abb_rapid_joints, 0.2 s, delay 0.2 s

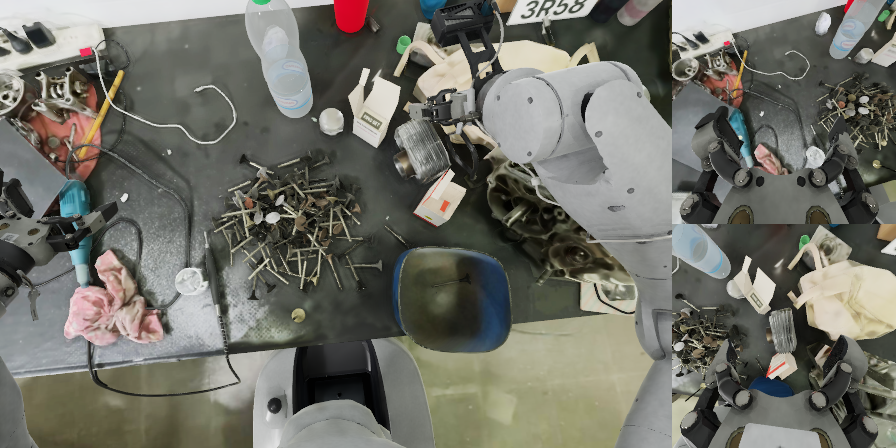R joints -11 -42 33 -97 -25 32 80, 557 -231 248, 55 10 -83, 17 -98 -1, 121. L joints 80 -52 -111 -125 38 -5 -75, 457 348 264, 79 -20 -58, -26 -97 -2, 121. Camera 289 -30 755, 17 -1 -99, -10 -99 -1
T_ROB_R: MoveAbsJ [-10.9,-42.2,33.1,-96.9,-24.9,31.8,79.7], vmax, fine, tool0;
T_ROB_R: g_MoveTo 120.6;
T_ROB_L: MoveAbsJ [80.3,-52.4,-111.2,-125.2,37.6,-5.0,-75.2], vmax, fine, tool0;
T_ROB_L: g_MoveTo 120.6;

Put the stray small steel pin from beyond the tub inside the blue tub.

T_ROB_R: MoveAbsJ [-11.1,-41.4,30.7,-101.3,-25.1,31.9,84.0], vmax, fine, tool0;
T_ROB_R: g_MoveTo 66.9;
